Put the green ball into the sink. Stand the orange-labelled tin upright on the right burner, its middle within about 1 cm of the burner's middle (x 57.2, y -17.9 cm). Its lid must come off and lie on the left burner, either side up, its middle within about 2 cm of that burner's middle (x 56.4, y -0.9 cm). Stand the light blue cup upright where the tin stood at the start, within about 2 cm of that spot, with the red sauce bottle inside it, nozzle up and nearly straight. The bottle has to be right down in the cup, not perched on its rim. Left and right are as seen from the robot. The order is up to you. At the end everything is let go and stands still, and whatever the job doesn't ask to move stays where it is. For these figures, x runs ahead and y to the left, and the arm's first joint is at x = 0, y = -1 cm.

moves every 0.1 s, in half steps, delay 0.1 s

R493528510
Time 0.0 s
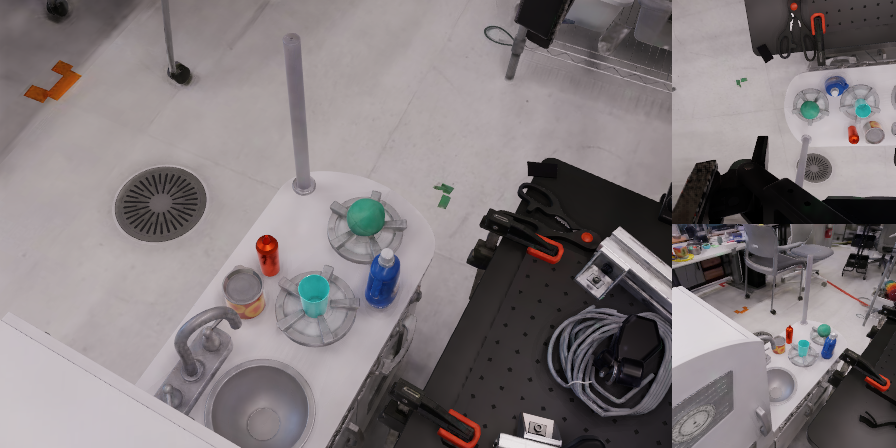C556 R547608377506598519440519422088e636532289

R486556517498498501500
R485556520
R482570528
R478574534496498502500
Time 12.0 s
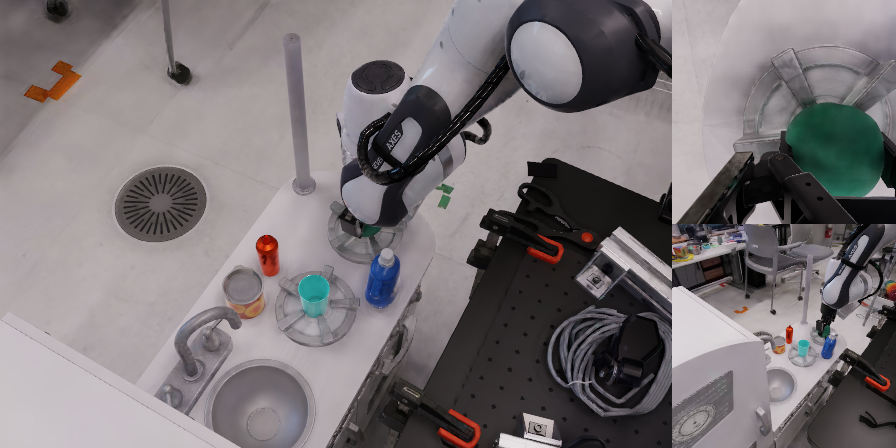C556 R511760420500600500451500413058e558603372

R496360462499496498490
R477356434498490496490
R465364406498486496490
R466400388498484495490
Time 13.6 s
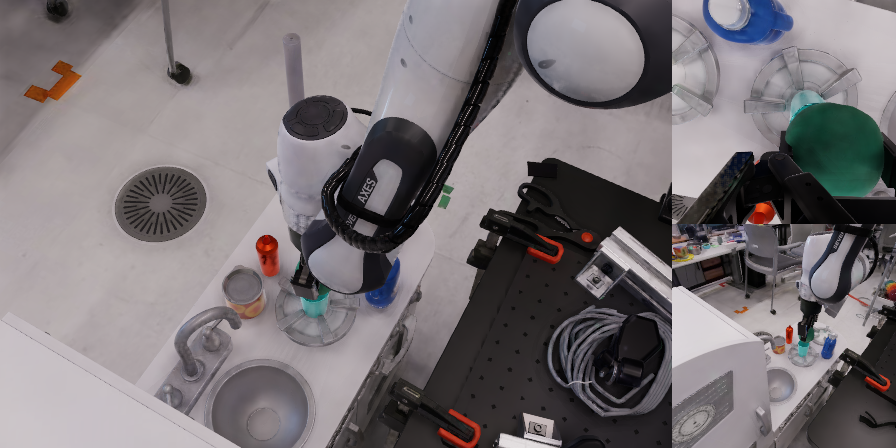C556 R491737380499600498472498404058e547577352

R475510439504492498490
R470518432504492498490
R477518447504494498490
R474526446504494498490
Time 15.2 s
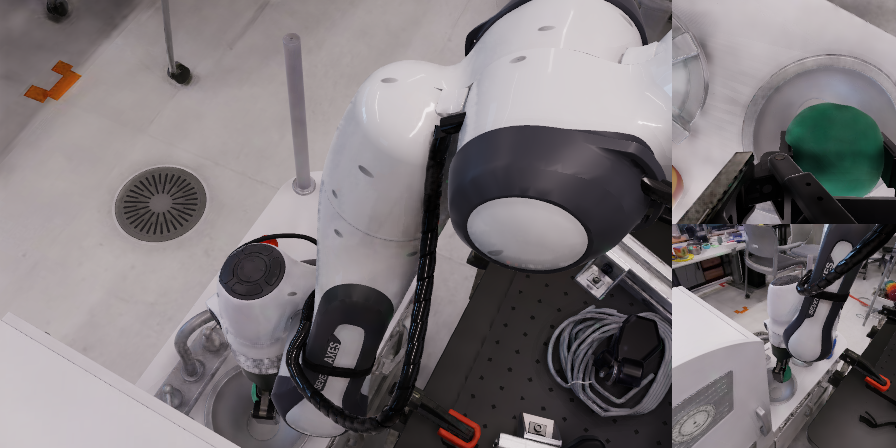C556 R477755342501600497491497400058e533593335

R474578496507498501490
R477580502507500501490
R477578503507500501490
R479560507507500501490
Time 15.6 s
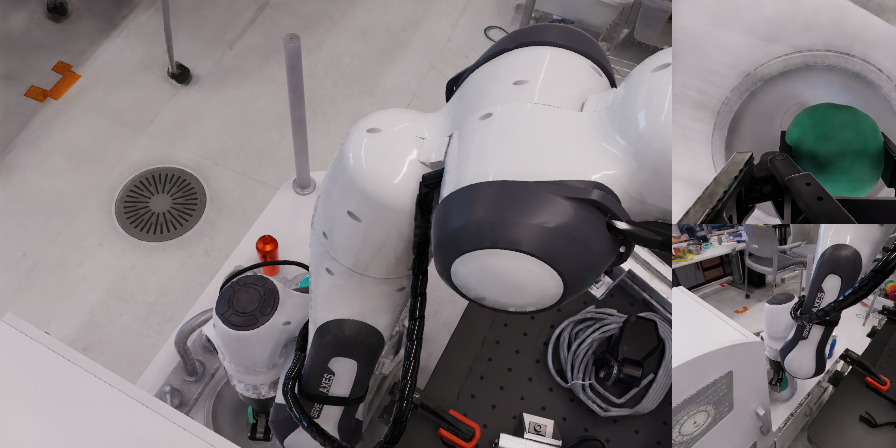C556 R475765339501600497493497400058e532603333

R481550511507500501490
R482542514507502501490
R483538516507502501490
R485536515506502499490
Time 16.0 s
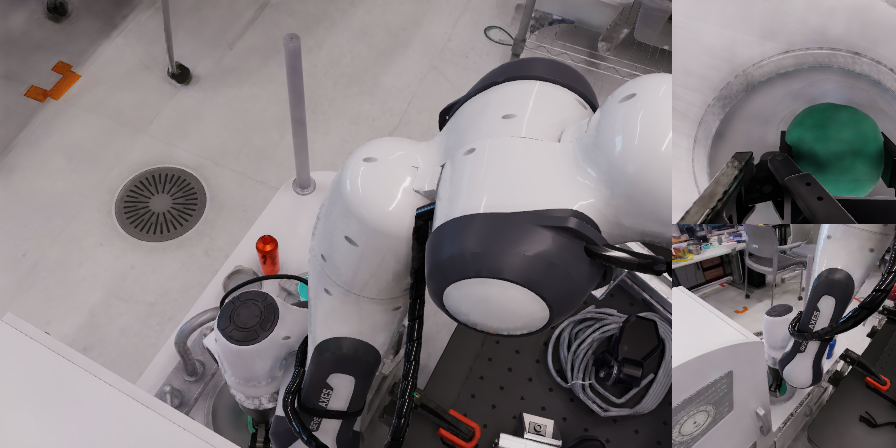C556 R474771338500600497493497400058e531610332

R487532515506502499490
R489530514506502499490
R490530513506502499490
R492530512506502499490
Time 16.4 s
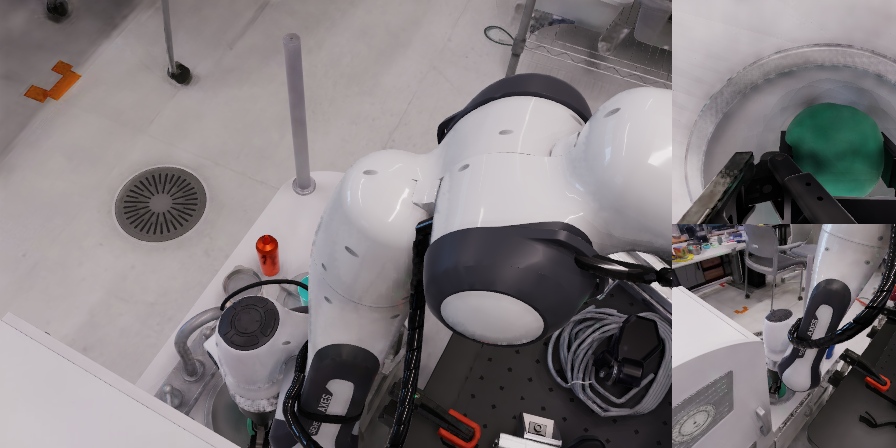C556 R474775338500600497493497400058e532614332

R492524512506500499490
R490518513506500499490
R490512513506500499490
R490508513506502499490
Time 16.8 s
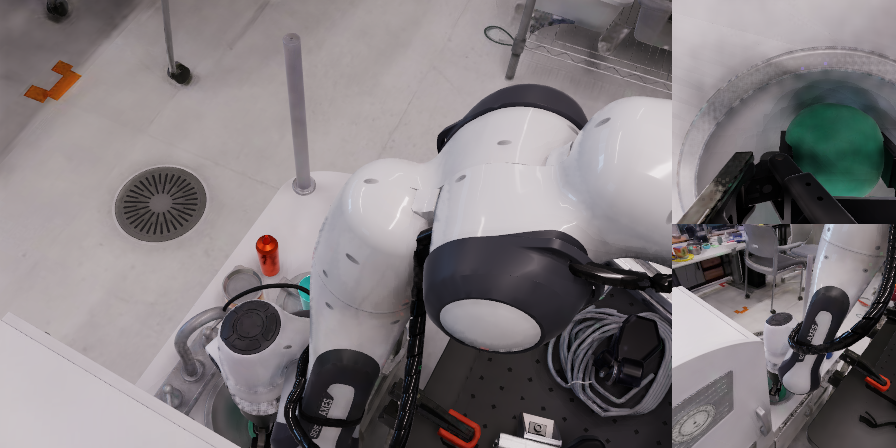C556 R474778338500600497493497400058e532616332

R492506512505502498490
R492506512505502498490
R494506511505502498490
R495506513505500498490
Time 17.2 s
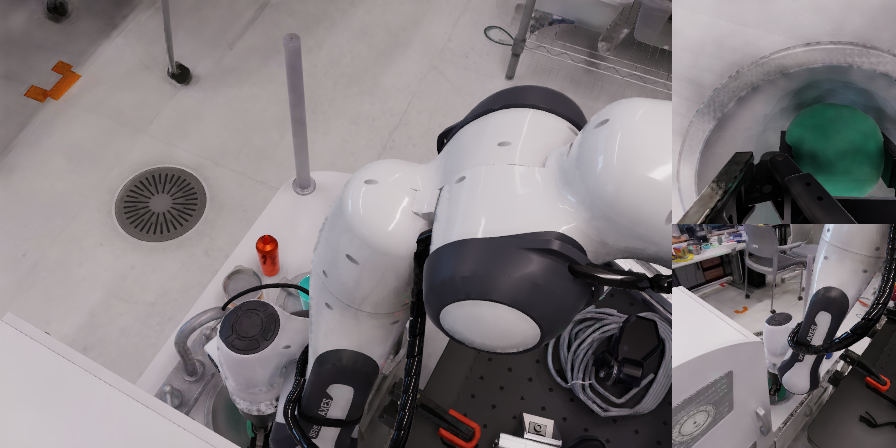C556 R473778339499600497493497400058e532617332

R497506512505500498490
R497506512505500498490
R497506512505502498490
R497506512505502498490
R497506512505502498490
R497506512505502498490
R497506512505502498490
R496506511505500498490
R499506507
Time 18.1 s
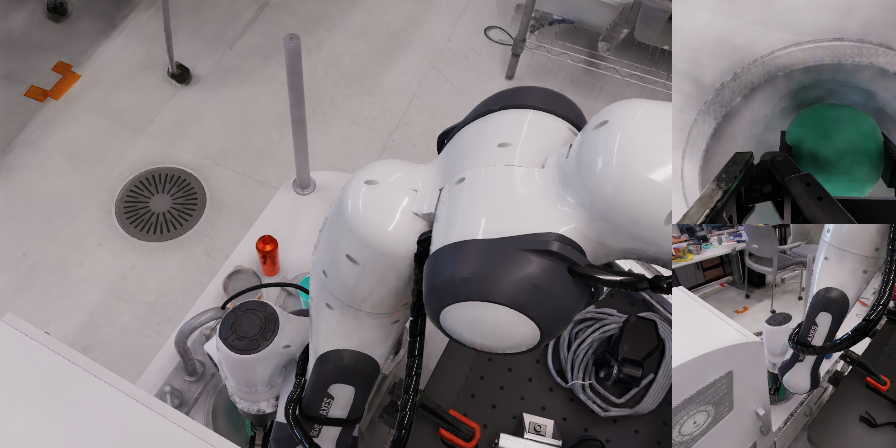C556 R473778339499600498493498400058e532617332

R499504503
hold
hold
hold
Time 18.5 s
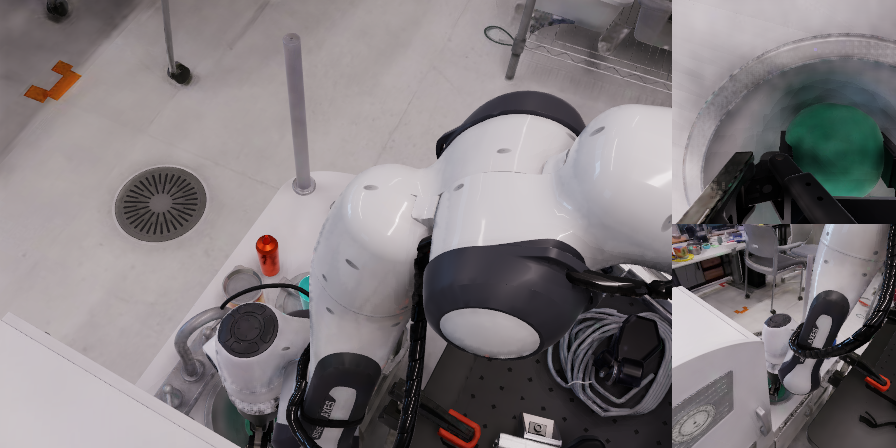C556 R472778340499600499493499400058e532618331

R503500501501500497518
R503500501501500497518
R502500499501500497518
R502500499501500497511
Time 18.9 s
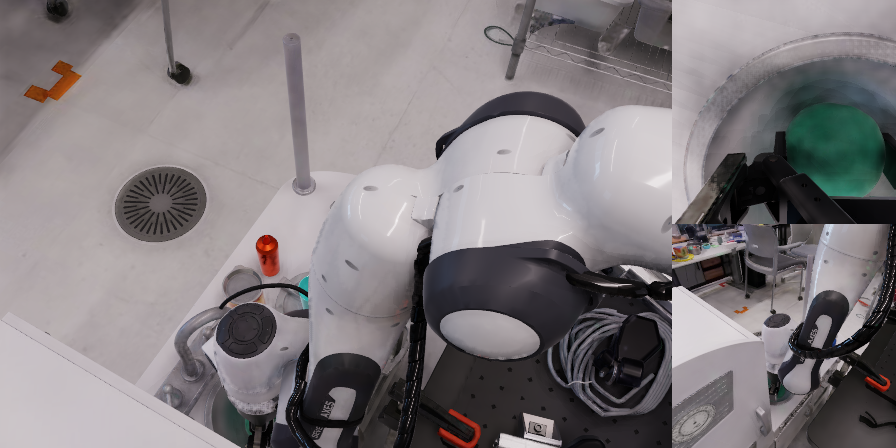C556 R472778340499600500493500400069e532618331

hold
hold
hold
hold
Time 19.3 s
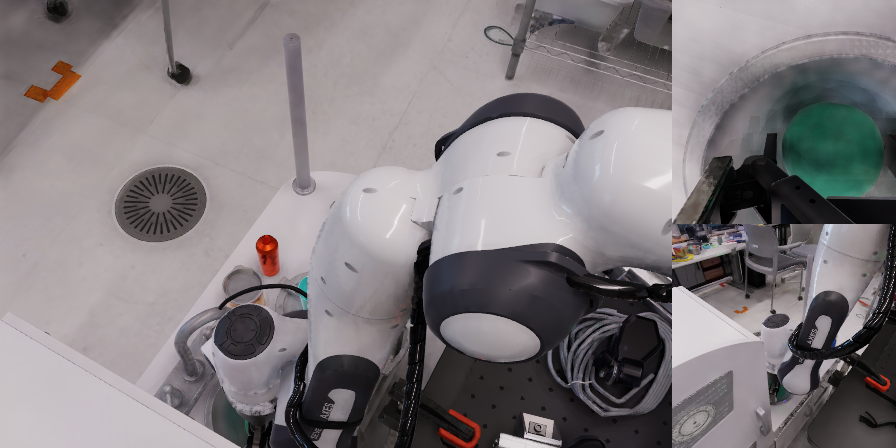C556 R472778340500600500493500400076e532618331

hold
R506470499
R510438498
R515396504500498500500
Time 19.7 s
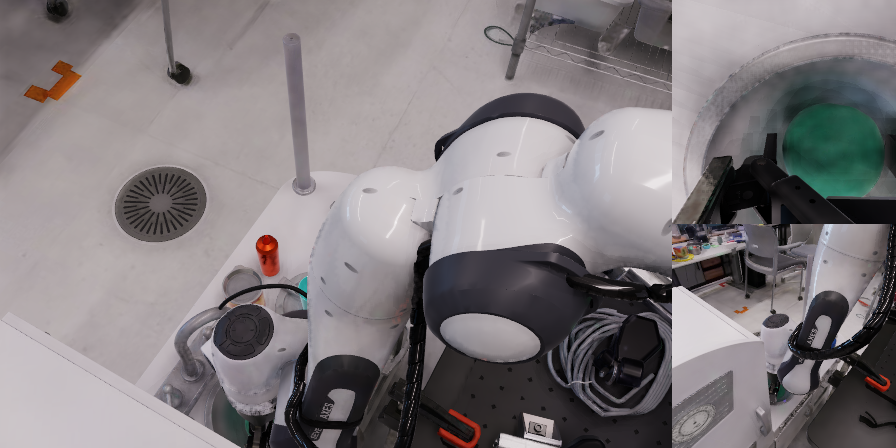C556 R472778340500600500493500400076e532616331

R525356511500494500500
R541348539499480498500
R560354561498466496500
R573382577498456495500
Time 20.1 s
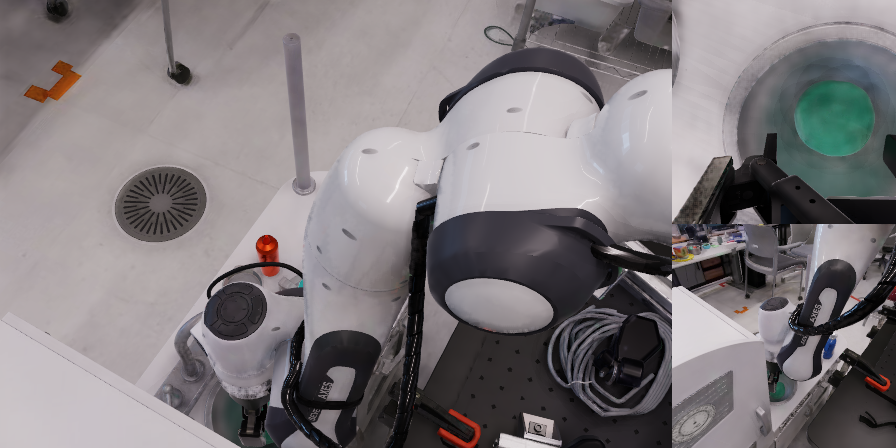C556 R471764344500600502497502400076e532605332

R578410584497450493500
R566438556495460493500
R551450547493456494507
R536456543493452494507
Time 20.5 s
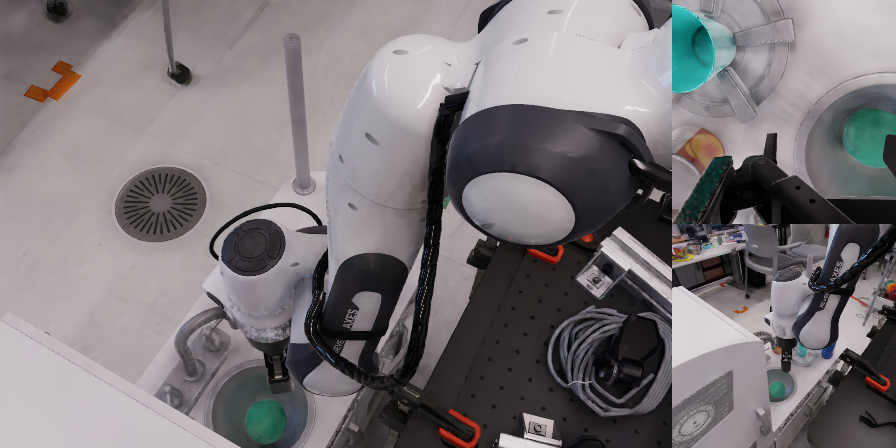C556 R479754358502600505516504401077e536593341

R522460549494446496508
R509460560494444496500
R491466563494442496500
R474472564494440496500
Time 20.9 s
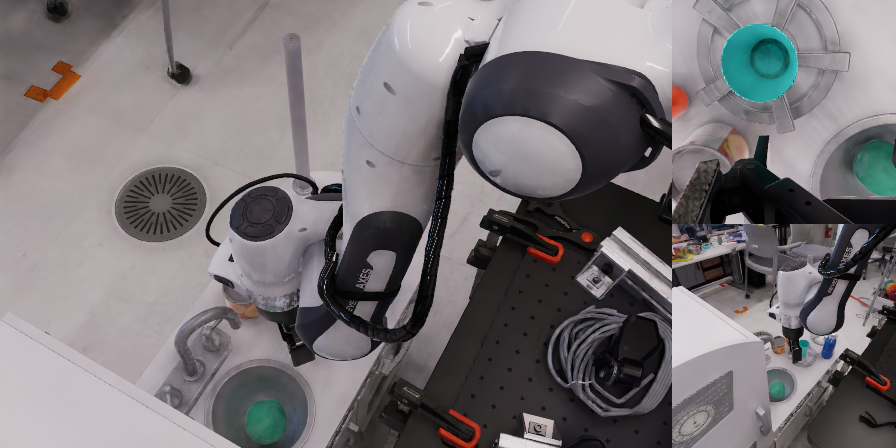C556 R482750368504600506539503408086e539591347

R453480562495440498500
R439490560495440498500
R449500538496456500500
R445510529494462501500
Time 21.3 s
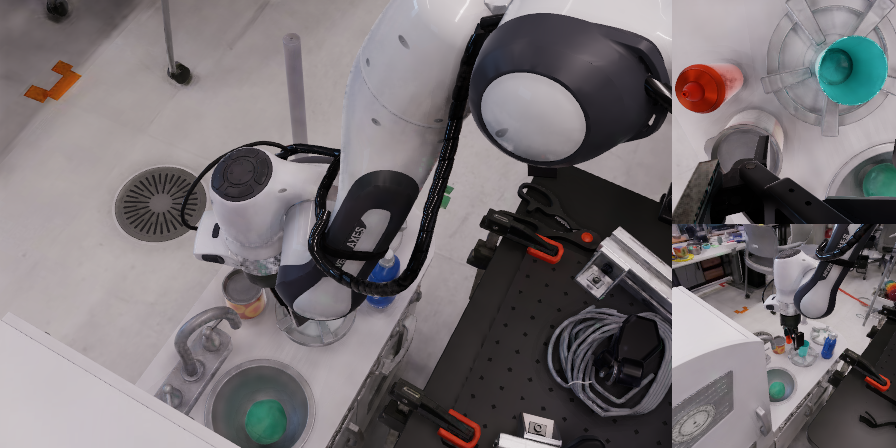C556 R477747379506600508562502422086e542592353

R444516522494466501500
R443516521494466501500
R444514522495470502500
R452516519495474502500
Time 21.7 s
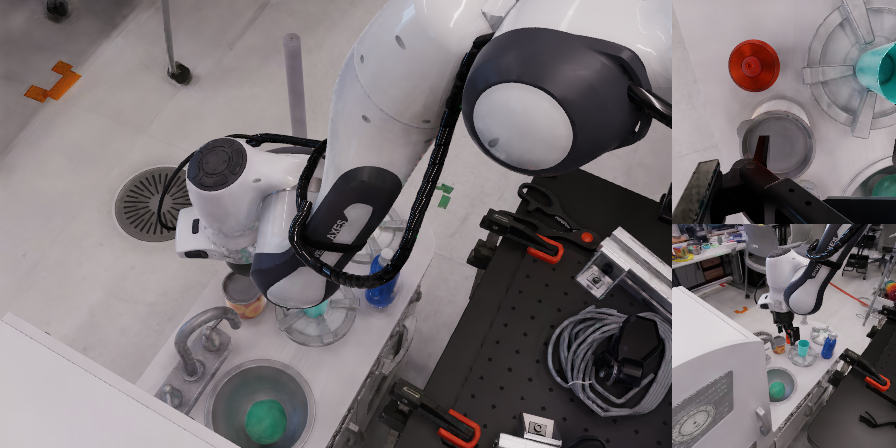C556 R471748384507599509573501432086e542598354

R460518513493478503500
R466518506493482503500
R469518505493484503500
R473516503493486503500
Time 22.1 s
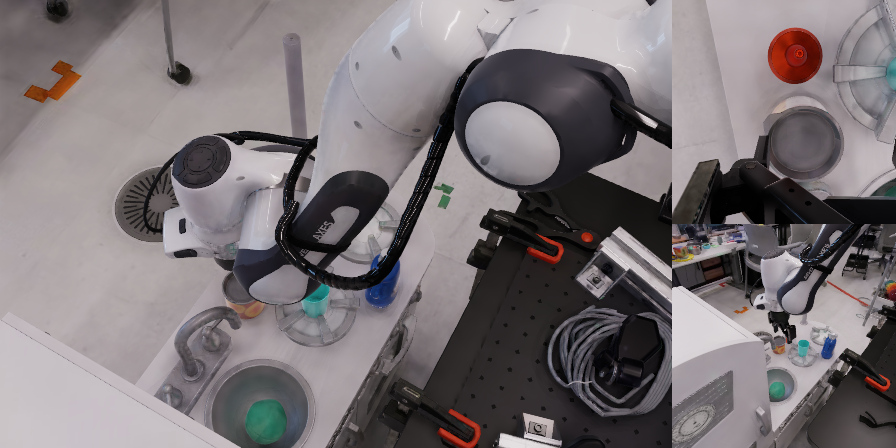C556 R467750387507599510578501438086e542603355

R473514503493486503500
R472512501493488503500
R476508500493490503500
R481506497493490503500
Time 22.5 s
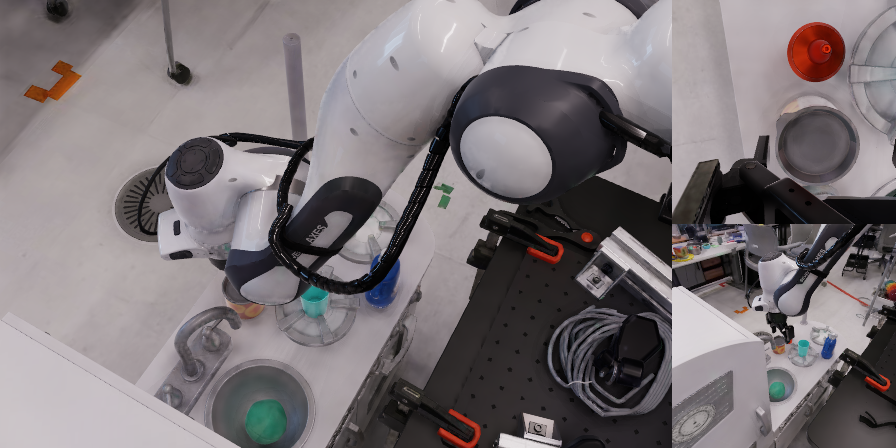C556 R465752388507599510580500441086e542607354

R485504496493492503500
R489502494493492503500
R488500492493494503500
R490498491493494503500
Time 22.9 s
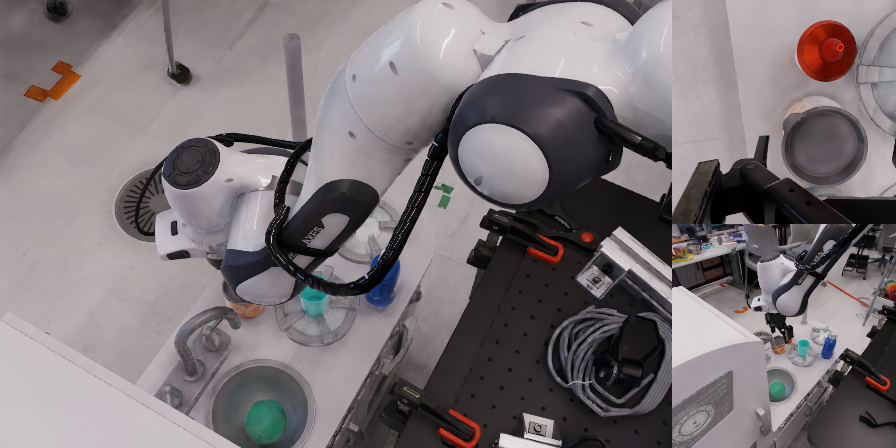C556 R464752388507599510581500441086e542609354

R490498491493494503500
R490498491493494503500
R490498491493494503500
R492500491493494503500
R492500491493494503500
R492500491493494503500
R492498491493494503500
R490498491493494505500
R492498492493494505500
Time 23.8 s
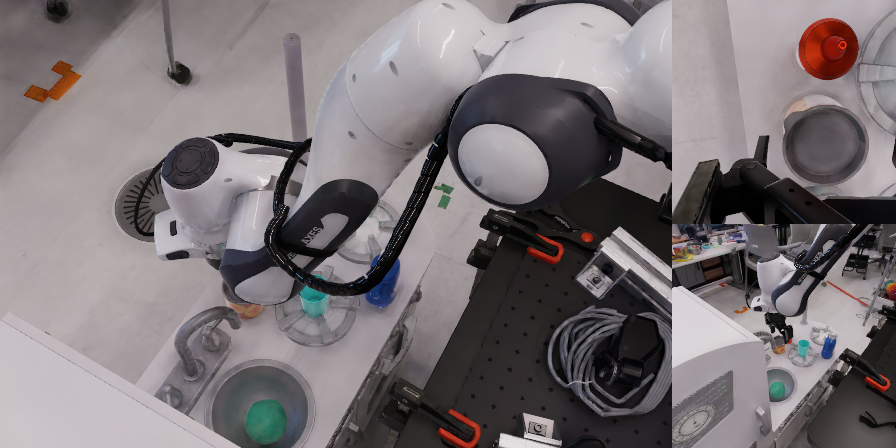C556 R463752388507599510581500442086e542609354

R493500494495494502500
R493500494495494502500
R493500494495496504500
R493500494495496502500
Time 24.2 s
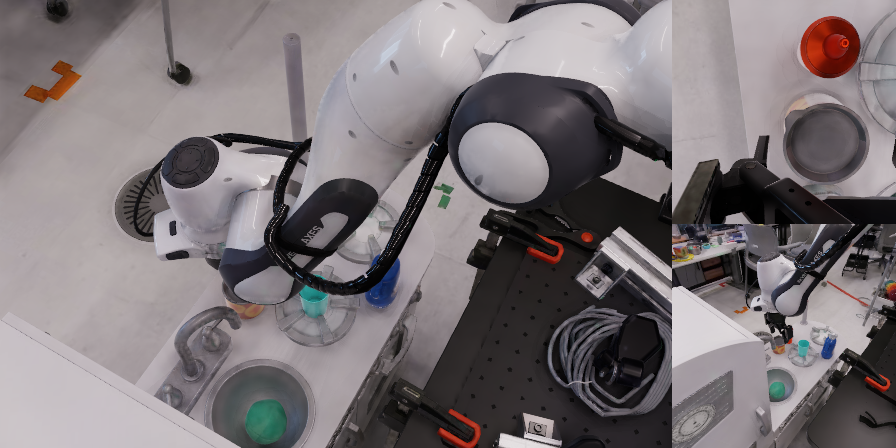C556 R463752388507599509582500442086e542609355

R493500494495496502500
R493498494495496504500
R495498493495496502500
R495498493495496502500
R495498493495496502500
R495498493495496502500
R496498495495496502500
R496500495495496502500
R499518498
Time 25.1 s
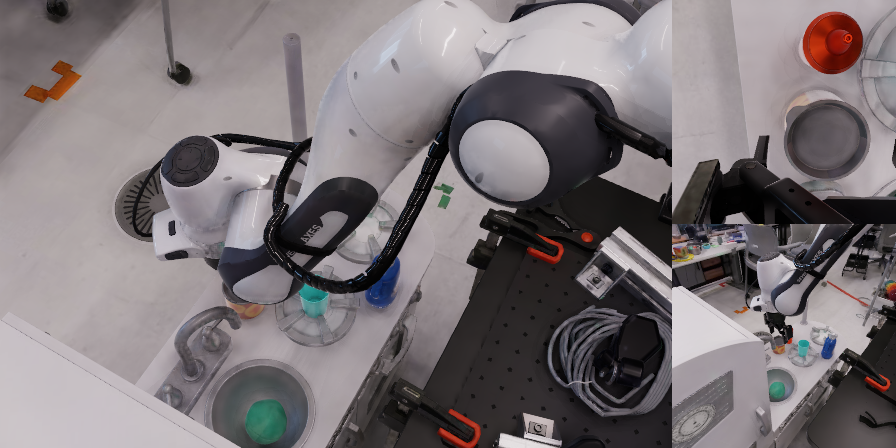C556 R463752388506599508582500443086e542609355

R499534498
R497544499
R495538498
R493534499
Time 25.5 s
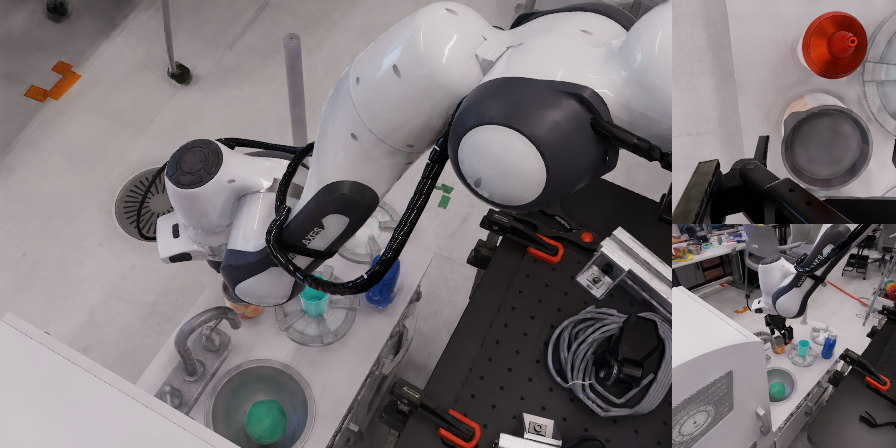C556 R464756388506600507583499444086e542612355

R491528500
R491524500
R491522500
R490522498
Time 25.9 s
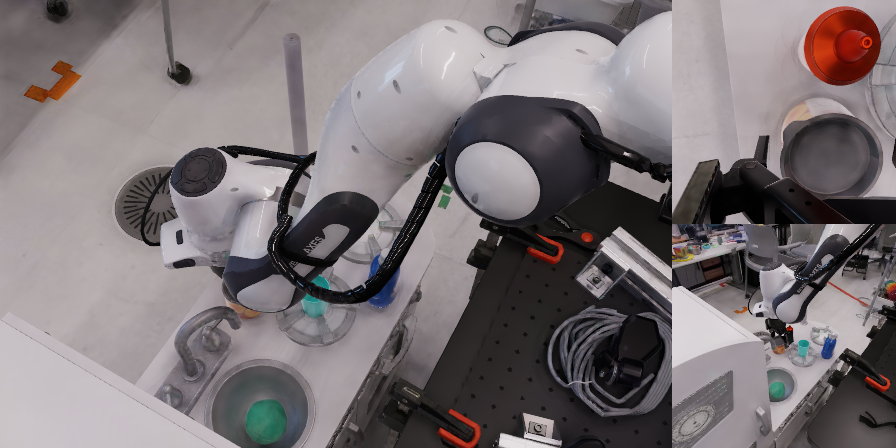C556 R464760388506600507583499444086e543616355

R490522498
R492522497
R491516495
R491510495
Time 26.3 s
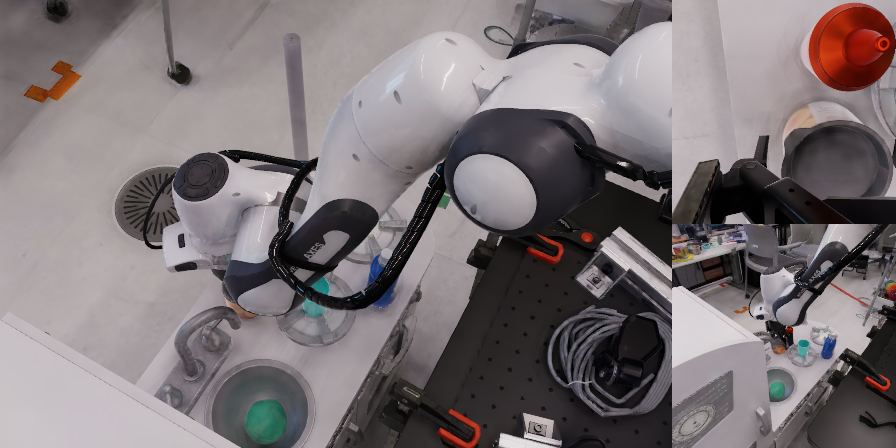C556 R464763388506600507583499444086e543620355

R491504495
R491500495
R491500495
R493500494
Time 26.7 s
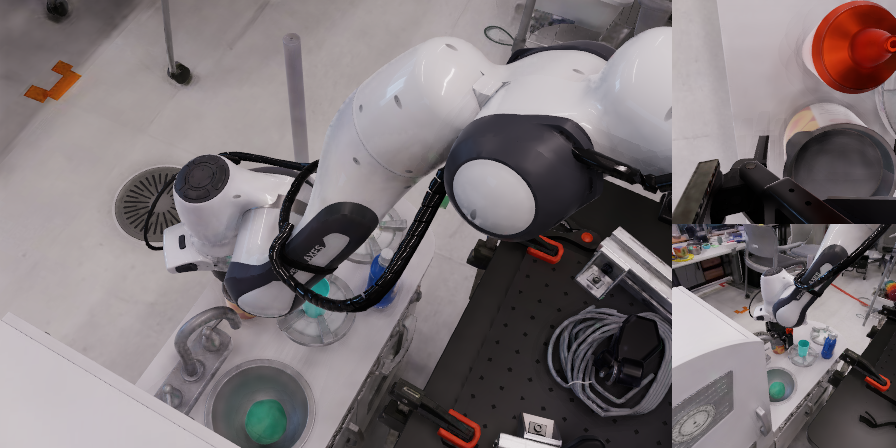C556 R463763389505600507582499443086e543621354

R493500494
R495500493
R495502493
R495502493
R495500493
R495500493
R493500494
R493500494
R493500494
R495500493
R494500492
R495502493
R495502493
R496502495
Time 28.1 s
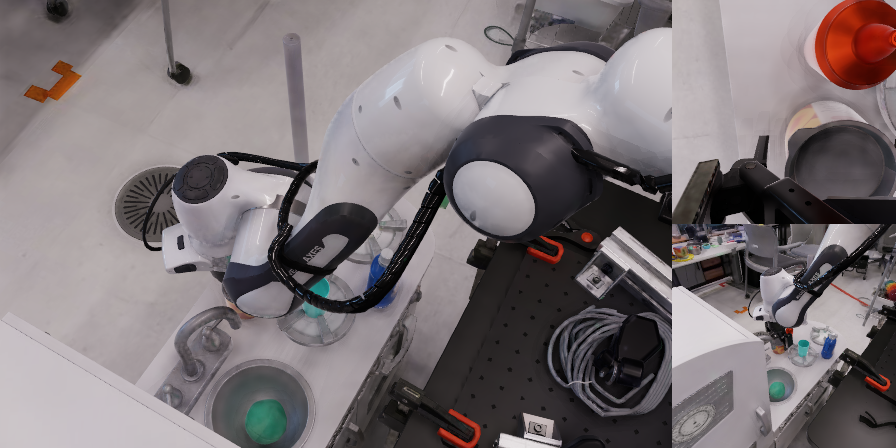C556 R463763388505600507583500444086e543621354

R496500495
R497500497
R498500496
R498500496
R498500496
R498500496500502500460
R498500496500502500460
R498500496500502500460
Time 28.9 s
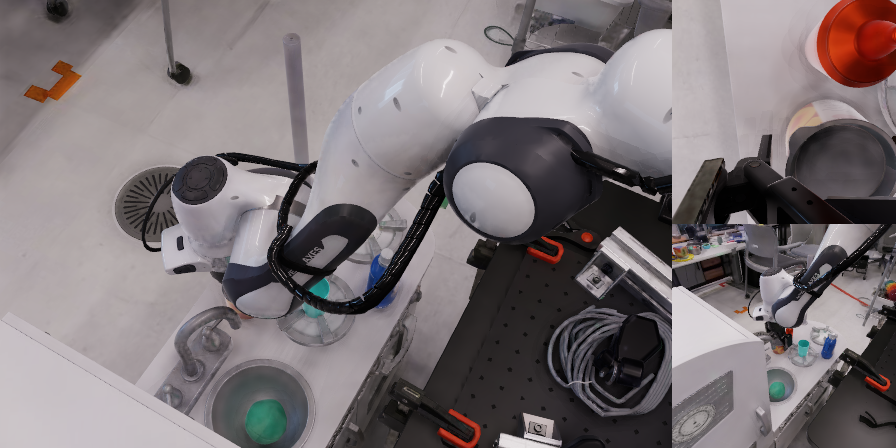C556 R463764388505600507583500444077e543621354

R498500496500502500460
R498500496500502500460
R499500498500502500460
R500500500500500500460
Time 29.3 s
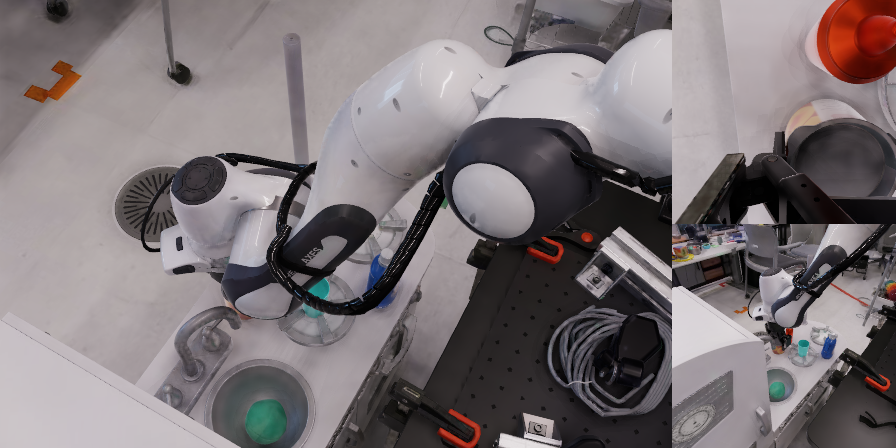C556 R462763388505600507583500444066e543621354

hold
hold
hold
hold
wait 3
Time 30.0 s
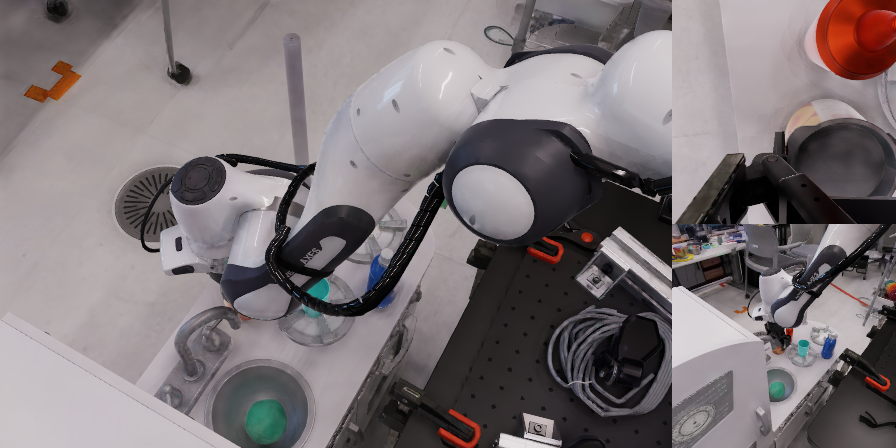C556 R462763387505600507583499444066e543621354

hold
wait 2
R505470498
R510440493
R510396493
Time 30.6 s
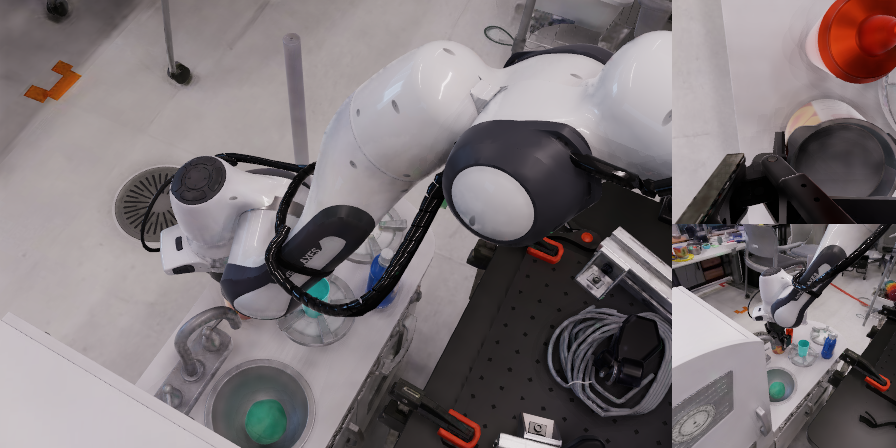C556 R462763388505600507583500444066e542620354

R511356491
R515330494
R524318494498506501490
R532364488497506499490
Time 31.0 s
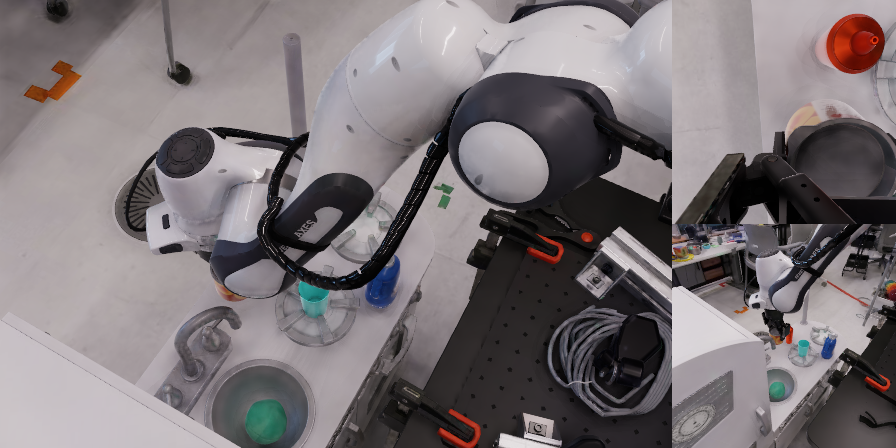C556 R460750390504600509584501446066e542609355

R572384484495510498490
R606402482494514496490
R624430489495516498490
R626446499496518500490
